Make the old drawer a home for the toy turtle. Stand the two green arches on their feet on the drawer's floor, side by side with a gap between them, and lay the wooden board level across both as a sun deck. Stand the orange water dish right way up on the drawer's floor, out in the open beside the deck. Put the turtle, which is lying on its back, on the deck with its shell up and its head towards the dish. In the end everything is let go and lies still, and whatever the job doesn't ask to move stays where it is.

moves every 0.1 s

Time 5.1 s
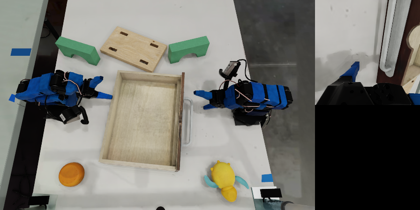C568 R536652311444583502583556498114 L465637316583556500444583505114

R499490503499503499493 L501499507501496502493
R499483504499504498493 L502494513501493503493
R494473509498509498495 L502491521502488505495
R492471512497512496500 L502489525502486505500
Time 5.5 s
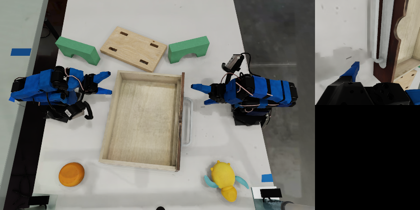C568 R536645314446584505584554492107 L465638321577563508436577499108

R493481508498507499500 L501491517502491502500
R492487510498508499490 L499492518502491504490
R489485515497512497490 L497492525502487507490
R487484518497514497493 L495491529501485508493
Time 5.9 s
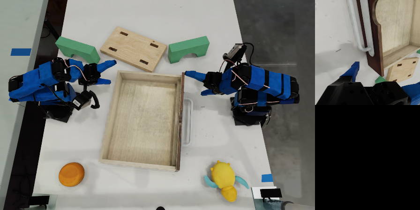C568 R531636320451586512582550474098 L464635331566572523429569486099

R487487519497514497500 L493492529500485508500
R489491520497514497490 L491492528499485508490
R490492521497514498490 L489493528499485508490
R492494522497514497493 L487493528498485508493
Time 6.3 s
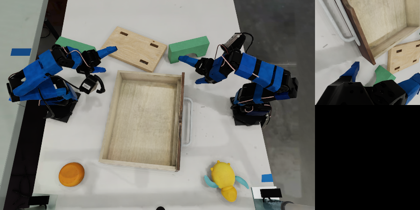C568 R527632329457589518576546454089 L458634342548581533425558466090

R493496522496514497500 L486494527498485508500
R494498523496514497490 L485495526497485507490
R495499523497513498490 L483496526496485507490
R497501523497513498493 L481497525496486507493
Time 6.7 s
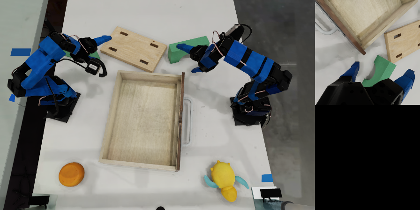C568 R525631340465591522566541437079 L451633352529589535429544445081

R498503524496514498500 L480498524495486506500
R499504525496514498490 L478499523494486506490
R500505525496514498490 L476500522494485506490
R503505526496514498493 L474500519494485505493
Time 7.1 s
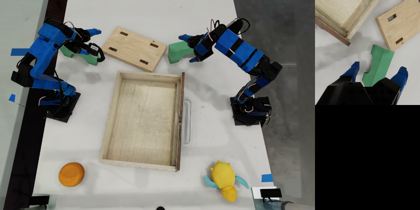C568 R525632351472593524551535422070 L441634360512595528439530426071

R504504526496514498500 L472501517493485504500
R504505524496513498490 L473502514493487504490
R504505519497510499490 L478501512495490503490
R503504515498508499493 L482500509497492501493
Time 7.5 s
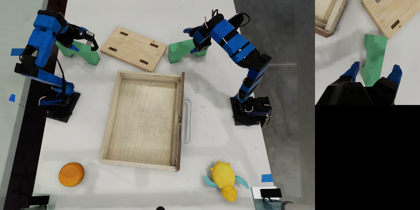C568 R528633361478595524537531412061 L431635365503598518453517413062

R501503507498504499500 L490499506499495501500
R500502505499503500500 L492499505499497500500
R501503507498504499500 L490499505499496501500
R502504508498504499500 L489499505499496500500
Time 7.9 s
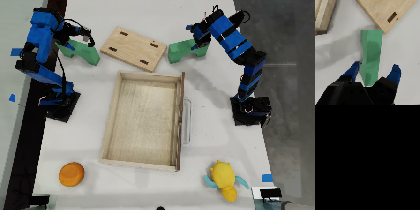C568 R529634364481595524531529409060 L426636366501599514459513410061

R501502506499503500500 L492499504500496500500
R500502504499503500500 L493499504500497500500
R500503504 L492499504500497500500
R501504505499502499500 L492499504500497500500
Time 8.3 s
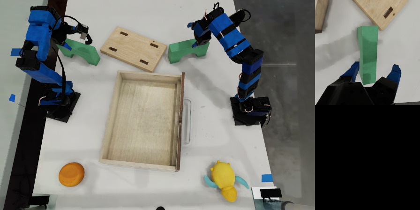C568 R530634367482595524526528408060 L423636366500599510464510407061

R501503505498502499500 L493499503500498500500
R499503501 L496499503
R497502500 L499499503
R497502499 L500499503
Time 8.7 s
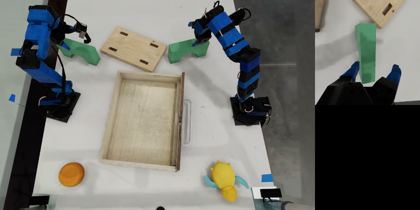C568 R531634368483596523525527407060 L422636366500600509466508406061

R497502498 L500499502
R498502498 L499498502
R498503498 L499498502
R498502498 L500498502
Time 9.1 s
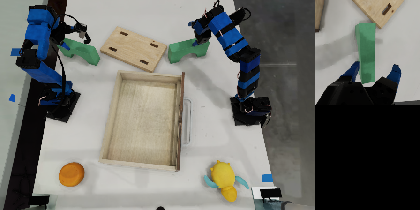C568 R531634368483596523524527407060 L422636366500600509466508406061

R498501499 L500499502
hold
hold
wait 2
R499512499497500498500 L500510501499500500500
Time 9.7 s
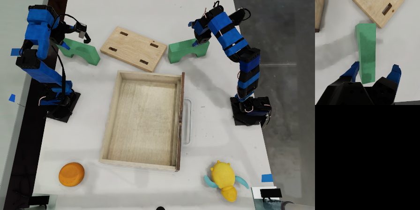C568 R531635368483596523524526407060 L422636367500599511465510407061

R498522498494499496500 L499519501497499500500
R500519499495499496500 L500517498495499500500
R499514499496499497500 L500514498496500500500
R499514499496499497500 L500514500497499500500
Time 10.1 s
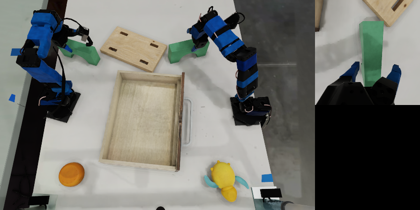C568 R531643368489598515525517405060 L422642368500600508466508406061

R499513500497499497500 L500514499496499500500
R498509501498499498500 L500512498497500500500
R498507501 L500510498497500500500
R498503500 L500506498
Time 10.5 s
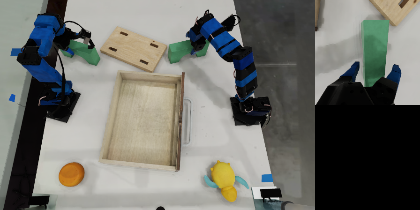C568 R531647368492599511526513404060 L422645368499600506466505406061

R498501502501499500478 L501504501498500500478
R497500505501499500478 L502502504499500500478
R496499507502500502464 L502501505499501500463
R497499507503500502476 L503501506500501500475
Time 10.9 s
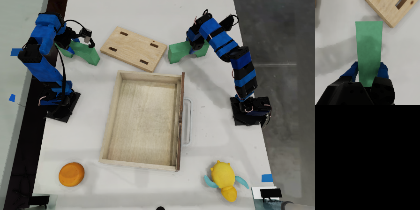C568 R530647369491599513526515404035 L422646370499600506466505406034

R499499504502500501482 L503502503499501500484
R499499501501500500482 L502502499498501500484
R499499501501499500482 L502501499499500500484
L502501499
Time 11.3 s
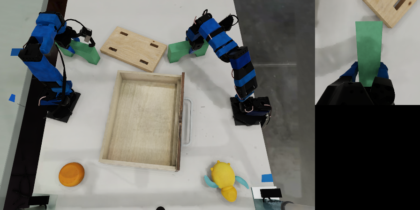C568 R530647370490599513526516405035 L422646370499600506466505406034

R499498501 L501502498
L501501499
L501501499
hold
R500488501504500502490 L501488499502501500490
R499477501507500505490 L500475499505500500490
R495465498511497507490 L510463501512504499490
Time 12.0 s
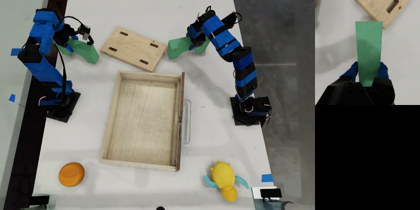C568 R529642370486597518525521405035 L422643369499600505466505406034

R492461495512495508490 L519459501516509498490
R486464488512491508490 L528465498516513497490
R481472482510486506490 L530473496515514497490
R480479479508484504490 L532480492511516496490
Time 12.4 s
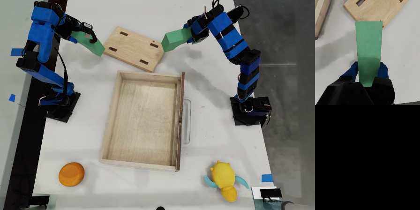C568 R524627366471590532533541415035 L433629369506596526449525418034

R480485478506484503490 L533484490509516496490
R486491484503490502490 L522489493506510497490
R487495483502489500490 L522492491504511497490
R485497478502486499490 L529495486502515498490
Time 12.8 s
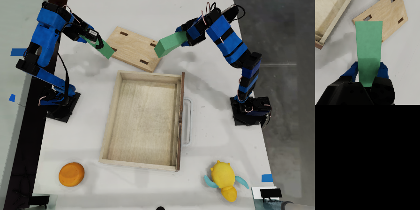C568 R517623358464588531546546424035 L444626365513595529435530431034

R487498481502488499490 L524495488502512498490
R489500481501488498490 L522496486501511498490
R487501475501485498490 L527497481501515498490
R488501479501488498490 L521498484501512499490
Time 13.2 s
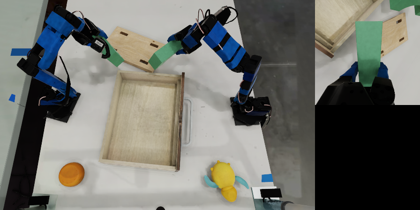C568 R512622350460588525560546434035 L454626359520594526423532444034

R491501481501489498490 L519498483500511499490
R489501475501485498490 L523498477500515499490
R491501479501488498490 L519498481500512499490
R493501479501488498490 L516498480500512499490
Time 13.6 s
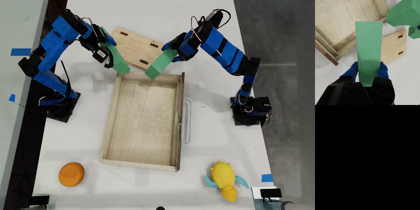C568 R508622342458588520570546445035 L462625352525594522415532459034

R492502474501485498490 L519499474500515499490
R494502478501488498490 L516499478500512499490
R496501479501488498490 L513499477500511499490
R495500473502485498490 L515499471499515499490
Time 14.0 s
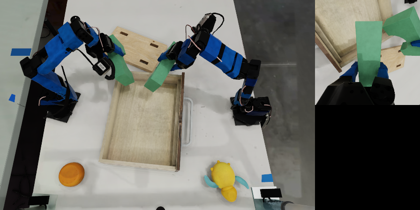C568 R506623332457589514580545460035 L468625342529594516408532476034

R495500478501488499490 L512499476500512499490
R497501479501488498490 L510499476500511499490
R497501474502485498490 L511499469499515499490
R499502477501488498490 L508499475500512499490
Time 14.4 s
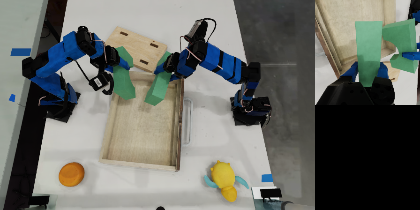C568 R504623323456590508586544475035 L473626331531595510405531493034

R500509482500490495490 L506501475499511500490
R500516479501488492490 L506503468499514502490
R500514483500491493490 L504503475499512502490
R501522493499496490490 L502512488499505507490
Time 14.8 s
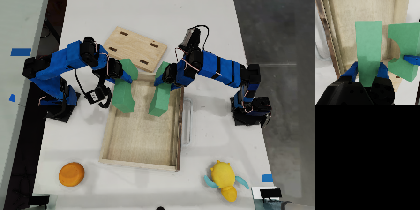C568 R504627317463593504592537486035 L475628322527596504404527508033

R501529498499498487490 L502520493499502511490
R501526498499498488490 L502518494499502510490
R500518498499498492490 L501515496500501507490
R500515498500498493490 L501514498500500505490
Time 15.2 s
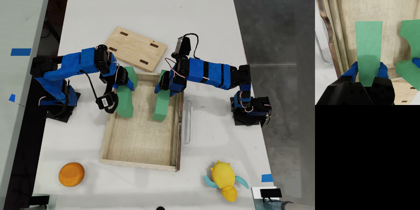C568 R505638317479598502597521486035 L475636320514599502401513509033

R499512498500498495490 L501513498500500504490
R499510498500499496490 L500512498500500504490
R500507498500499497490 L501509499500500503490
R500506498500499497490 L501508499500500502490
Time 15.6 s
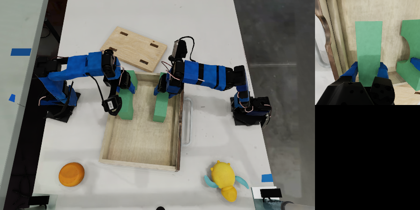C568 R504641317483599502598517486035 L475640320508600501401508509033

R501507498500499497490 L501507498500500502490
R500506498500499497490 L500507499
R500506498500499497490 L501506499500500502490
R500505498 L501505498
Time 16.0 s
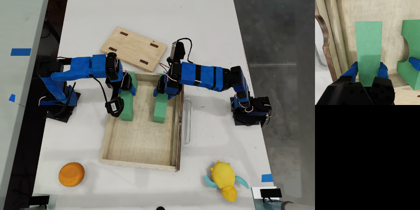C568 R504643317486599501598514486035 L475643320504600501400504509033

R501503498 L501502498
R501503498
R500502498
R501502498
R501502498
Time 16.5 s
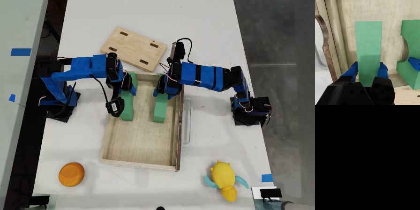C568 R504643317486599501598514486035 L475643320504600501400504508033

R501502498
R500502498
R501502499
hold
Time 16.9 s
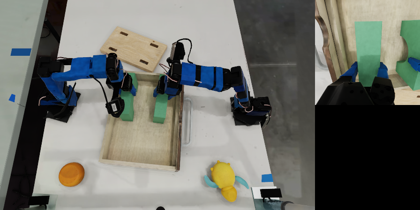C568 R504643317486599501598514486035 L475643320505600501400504509033

hold
hold
hold
R502500499500499499518 L498500500500500501520
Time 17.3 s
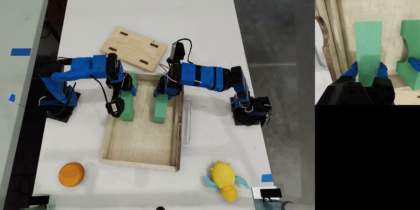C568 R504644316486599501598514486035 L475643320504600501400504509035

R503501499500499499518 L497500501500500500520
R502500500500500500515 L497500501500500500516
R499498502 L499499501
R498497501 L500497502
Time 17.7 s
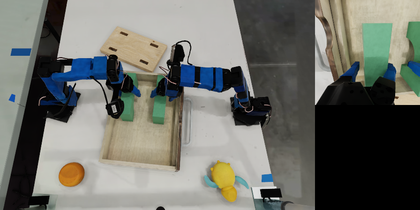C568 R506645316490600501599510487051 L474645320502600501400502509052

R499497501 L500497502
R498497501 L500497502
R499497501 L500498501
R499498501 L500499501
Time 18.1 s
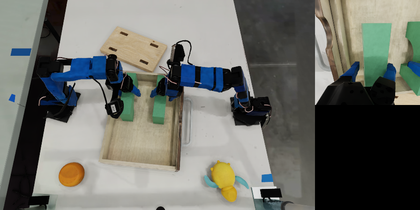C568 R505645316489599501599511487051 L474644320503600501400503509052

R499499501
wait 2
R500488501500500505500 L499491500500500497500
R501475500501500510500 L499481500500500492500
R502469504501505512500 L499472502500499488500
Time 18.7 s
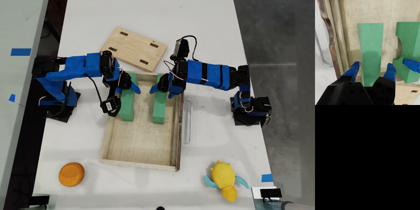C568 R505637316478598502597522487051 L474638320513599502401512509052

R503469508500509512500 L498466504501498486500
R504480513498514508500 L500475513500492490500
R507494518497519502500 L502485522500485494500
R507501520496521499491 L501495526499483498491
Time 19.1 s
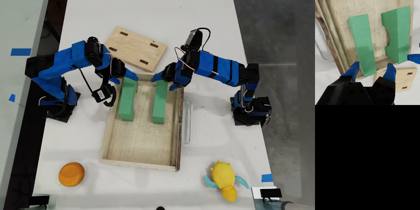C568 R506630321468595505589532469050 L475629325525597505403526498051

R507501520496520499491 L500500527499483500491
R507502519496520499493 L499503528499482501494
R508503518495521499500 L498502528499482500500
R509504519495521499500 L496503528499483500500
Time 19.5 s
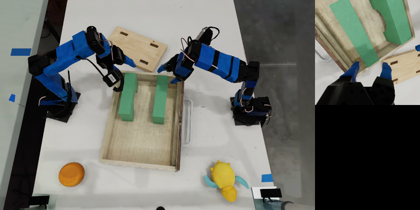C568 R508631328470595508577529443042 L473630336524597510407525474044

R509504519496520499500 L495504528499483501500
R510503518496521499494 L494505528498482501493
R510505517495521499494 L493506528498482500493
R510505517496520499495 L491508528499483500495
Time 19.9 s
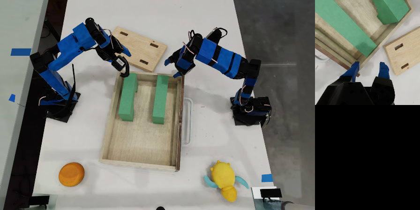C568 R511632335474596510557524422037 L471631347521597513416525452038

R511506517496520499500 L490509528498483501500
R510507517496521499500 L488513527497482502500
R511508517495521499500 L487515527498482501500
R512509516496521499494 L485518527497482501493
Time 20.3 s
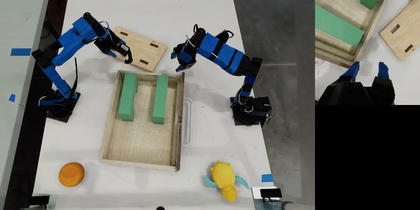C568 R515634342476596513532520408035 L466636358517597517430524433037

R512510515496520499494 L483521525496483503493
R511510514496519498495 L483521522496484503495
R510509512496516498500 L485519518497487502500
R509508509497513499500 L487516514498489501500
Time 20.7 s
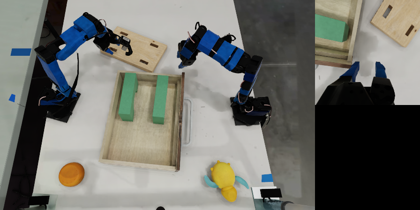C568 R519637347480597513510515402030 L460643367512598516444520420031

R506505505498508499500 L492510507498493501500
R505505504498506499500 L493509506498494501500
R505505505498508499500 L491510508498494501500
R506505506498508499500 L491510507498494502500
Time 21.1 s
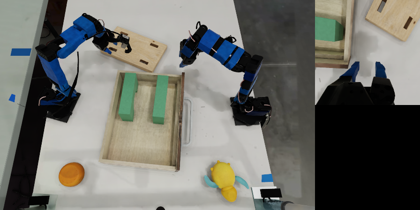C568 R520638349481597513502514401030 L458645369511598516450519416031

R505504504498506499500 L493509505498495501500
R504504504499506499500 L494507505498495501500
R505505503499506499500 L494507505498495501500
R505505503498505499500 L494507505498495501500
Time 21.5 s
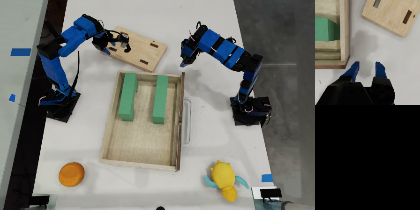C568 R521640350483598513495512401030 L455648371508599514454516413031

R505504503499505499500 L494506505499496500500
R503502503499504500500 L495504504499497500500
R502502502499503499500 L497503502
R502501501 L498503501
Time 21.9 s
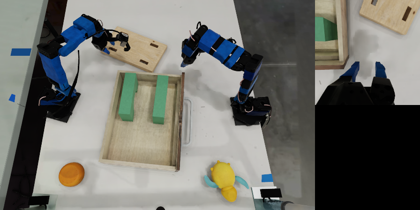C568 R522640351484598512493511401030 L454649372508599515456517412031

R503502501 L498503501
R502500502 L498502501
R502500501 L498502501
hold
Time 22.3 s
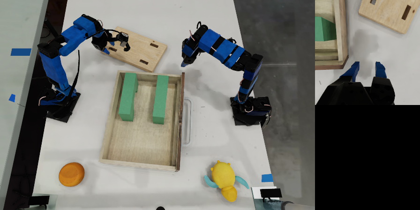C568 R522640351484598512491511401030 L454650372508599514457516411031

hold
hold
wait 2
L500508500
L500514500
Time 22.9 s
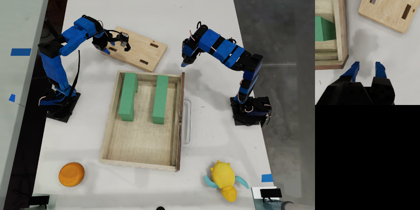C568 R522640351484598512491511401030 L454651373508599515457517411031

L499514498
L500511499
L500510499
L499510499
